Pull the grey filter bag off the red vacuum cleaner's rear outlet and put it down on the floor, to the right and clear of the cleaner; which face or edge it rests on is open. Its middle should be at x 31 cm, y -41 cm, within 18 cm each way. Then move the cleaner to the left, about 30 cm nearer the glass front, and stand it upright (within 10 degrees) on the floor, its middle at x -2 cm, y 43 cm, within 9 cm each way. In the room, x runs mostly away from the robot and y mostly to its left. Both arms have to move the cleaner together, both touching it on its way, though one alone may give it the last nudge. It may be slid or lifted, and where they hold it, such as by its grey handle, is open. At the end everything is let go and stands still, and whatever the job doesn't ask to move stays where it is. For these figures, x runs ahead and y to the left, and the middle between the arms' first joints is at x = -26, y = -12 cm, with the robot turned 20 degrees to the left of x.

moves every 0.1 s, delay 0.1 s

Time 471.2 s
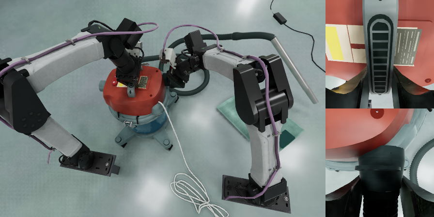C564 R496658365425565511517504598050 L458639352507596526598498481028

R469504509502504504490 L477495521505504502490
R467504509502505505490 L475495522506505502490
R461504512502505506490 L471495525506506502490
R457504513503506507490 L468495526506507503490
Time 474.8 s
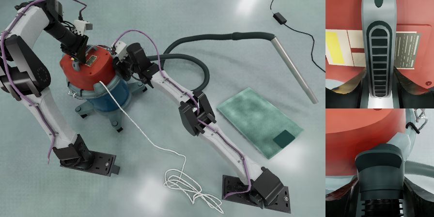C564 R434660390418531548550500586050 L398640389514596524587499451028

R500500500500500500490 L500500500500500500490
hold
hold
hold
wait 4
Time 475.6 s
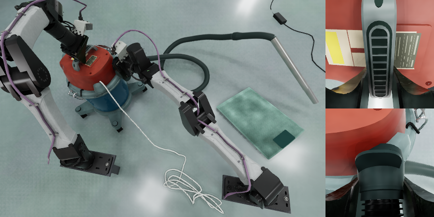C564 R434660390418531548550500586050 L398640389514596524587499451028

hold
R499500499500500500535 L501500500500500500540
R500500500500500500535 L500500500500500500540
R499500500500500500531 L501500500500500500539
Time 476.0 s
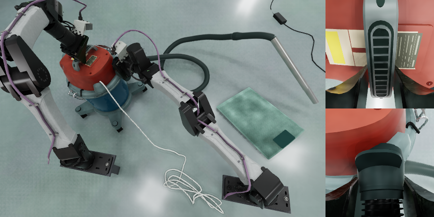C564 R435661390418531548550500586082 L396640390512596525588501452065

R499498500 L508500498499502498508
R499497501 L514501497498503497500
R498495501 L515501497498503496500
R498495501 L515500497498503496500
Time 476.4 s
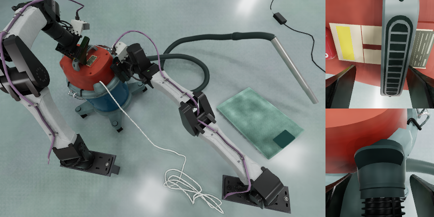C564 R435661390418532547550501586084 L394640390510596526588503453072

R498495501 L516501497498503496500
R503492498 L516495496499503496500
R502492499 L515495496499503496500
R505482497503500502500 L516490496500503496500
R500500500500500500500 L500500500500500500500
R500500500500500500500
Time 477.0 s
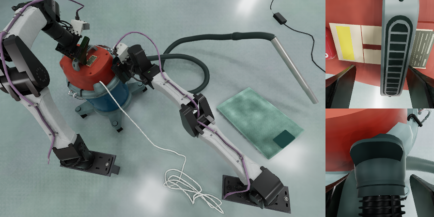C564 R435661390418531548550501586084 L393640390510596526588503453072

R500508500
R502492500 L508500499
R501493500 L509500499
R501492500 L509500498
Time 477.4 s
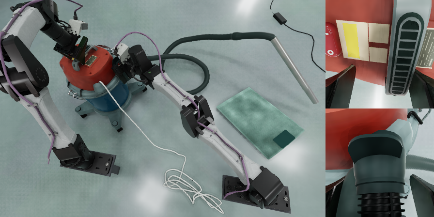C564 R436663390418532547551502586084 L392640391509596527589505455072

R501497501 L509500499
R501498501 L508500498
R500498501 L508500498
R500497501 L508500499
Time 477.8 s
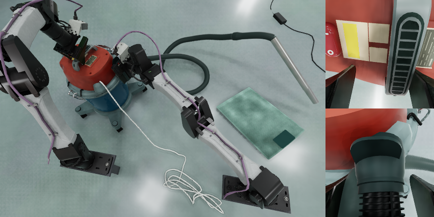C564 R436663390418533547551502586084 L392640391509596527589505455072

R500497502 L509500499
R500496502 L508500499
R502495501500500499500 L511495496500502498508
R504493501499500498500 L514489494501502499508
R510488500496501496500 L517475491503502499505
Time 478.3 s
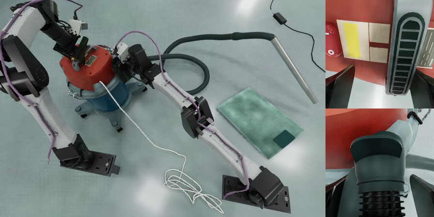C564 R436664389419534547551503586084 L391640391508596527589505455079

R515482499494501494500 L521461487505502499500
R523470495491502492500 L521451484506502498500
R529455493490502491500 L520448482505502498500
R535439492490503491500 L520458484503502497505
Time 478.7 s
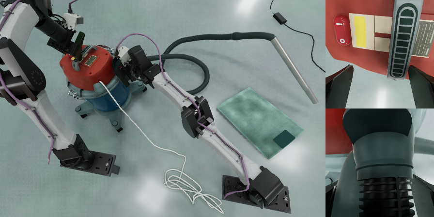C564 R441670385423549541552509585084 L391628390505593536589512456080

R527434498495503495500 L520475484499502497500
R527431496496503496500 L520484483497502496500
R522444495497502497500 L520489484496502496500
R526458489493502494500 L520489486497502496500
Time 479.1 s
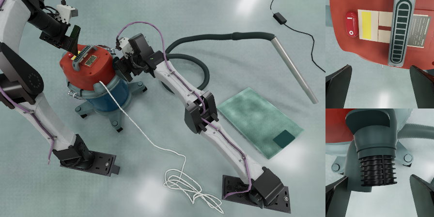C564 R448656383427557539554512583084 L391623389505592538589514456084

R527465487492502493500 L520490488498502496500
R528464487493502494500 L520491488498502496500
R524460491496502496500 L519491488498502496500
R520460493498502498500 L519491488498502496500
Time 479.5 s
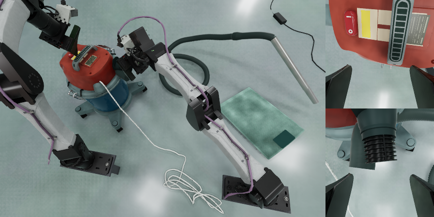C564 R454654379433566533557517581084 L391622389505592538589514456084

R518460494499501499500 L519491488498502496500
R515459496500501499500 L519491488498502496500
R514456498 L520491488498502496500
R513456498502501500500 L520491488498502496500
